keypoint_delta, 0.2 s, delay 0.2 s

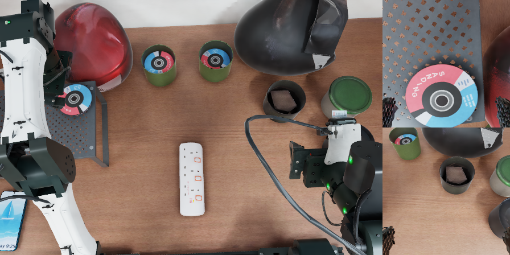R 247 617 195, -4 64 76, 100 0 5, 91. L -342 709 376, -18 98 4, 2 -3 100, 91. Camera 909, -1 93 36, 100 1 0

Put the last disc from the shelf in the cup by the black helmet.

R500500500496500500505500501 L474536504527506496517499488
